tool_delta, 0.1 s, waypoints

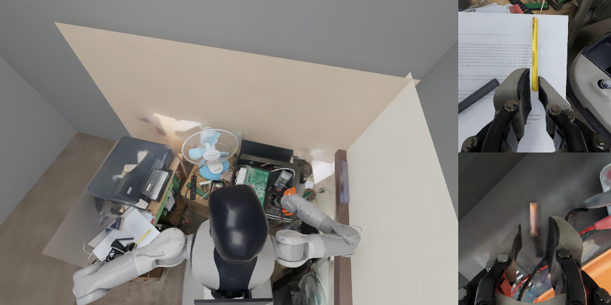R 303 1367 470, -30 86 41, 80 0 60, 25. L -520 1246 160, 50 44 75, 83 -1 -56, 6. Camera 1399, 0 85 53, 100 0 0

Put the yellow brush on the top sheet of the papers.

R496499503499500501501 L498499501500500500494
